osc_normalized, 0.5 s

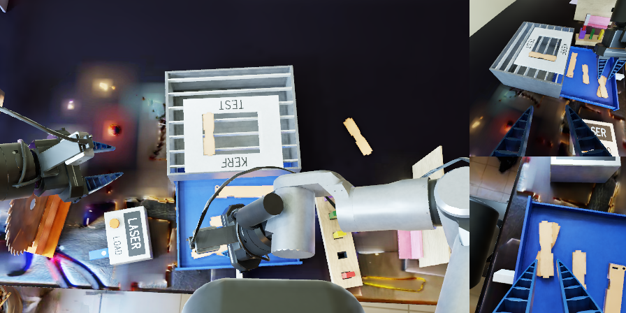R 237 23 42, -10 41 -91, 97 24 0, 26. L 364 226 187, 28 -75 -60, -94 -34 0, 45. Camera 134 2 1142, 25 1 -97, 2 -100 0

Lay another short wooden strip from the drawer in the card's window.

[0.005, -0.024, -0.055, 0.001, -0.002, 0.004, 0.38, 0.000, 0.000, 0.000, 0.000, 0.000, 0.000, 0.10]
